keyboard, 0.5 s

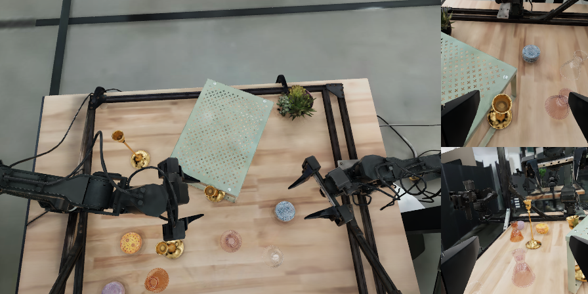R 204 776 108, -92 -4 -39, -39 16 91, 81. L -61 738 109, 78 62 12, 14 1 -99, 79. Camera 995, 0 95 31, 100 0 0

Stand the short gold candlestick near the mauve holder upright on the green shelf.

L> d4 f25 i1 q20 l1
